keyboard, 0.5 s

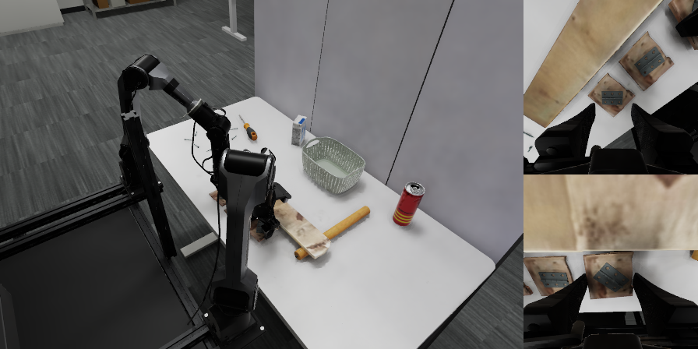R 4 812 667, -1 100 0, 56 1 -83, 72. L -120 779 821, 0 100 0, -16 0 -99, 58. Camera 840, 0 67 74, 100 -1 0

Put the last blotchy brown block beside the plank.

R> f5 s1 z13 L> x1
